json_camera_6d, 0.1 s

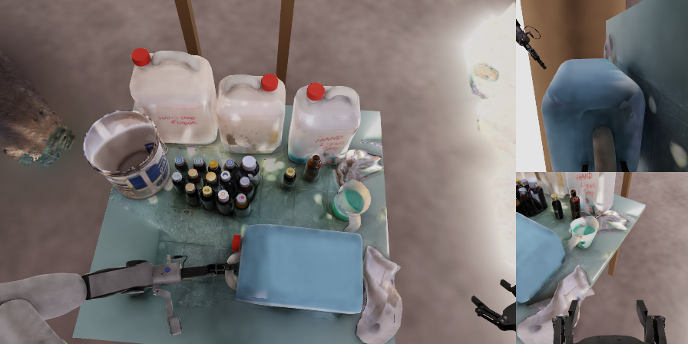R 509 265 777, -34 -44 83, 90 -40 16, 70. L -73 269 993, 99 -6 15, -12 38 92, 39. Camera 1109, 0 -41 -91
{"right": {"position": [0.509, 0.265, 0.777], "rotation": [-0.266, -0.802, -0.536, 0.901, -0.404, 0.158], "gripper": 0.070}, "left": {"position": [-0.073, 0.269, 0.993], "rotation": [0.112, 0.923, -0.369, -0.121, 0.381, 0.917], "gripper": 0.039}}

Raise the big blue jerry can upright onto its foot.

{"right": {"position": [0.509, 0.265, 0.777], "rotation": [-0.266, -0.802, -0.536, 0.901, -0.404, 0.158], "gripper": 0.070}, "left": {"position": [-0.072, 0.270, 0.994], "rotation": [0.112, 0.922, -0.371, -0.123, 0.383, 0.916], "gripper": 0.000}}
